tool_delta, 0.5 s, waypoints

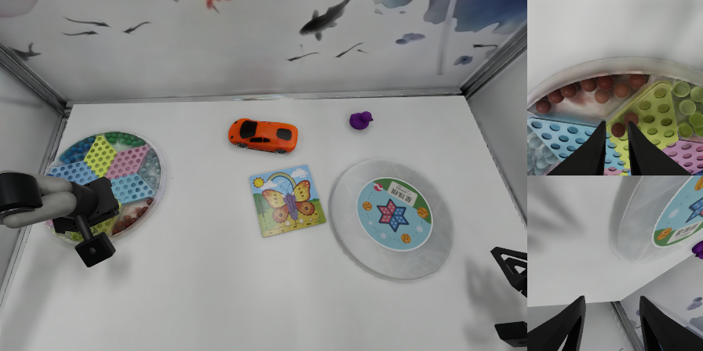R 455 466 33, -8 72 69, -80 -46 38, 44. L -315 504 127, -3 100 8, -88 1 -48, 17. Camera 551, 1 92 39, 100 -1 0

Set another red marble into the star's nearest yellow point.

R500500500500500500502 L507487500497509474501
